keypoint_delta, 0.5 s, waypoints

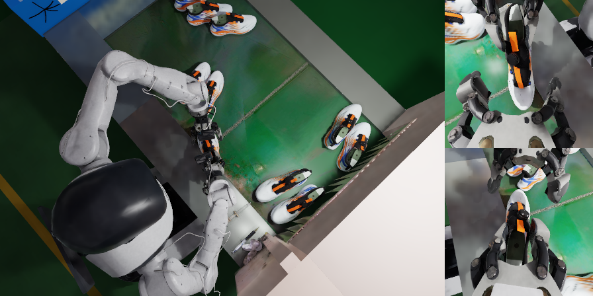R -54 1222 186, -22 55 81, 93 -13 34, 45. L -68 1225 248, 19 67 -72, -98 9 -18, 120. Camera 1382, 0 98 18, 100 0 0

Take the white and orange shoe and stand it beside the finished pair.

R500500500542494515458506485 L513550455496493496497497492
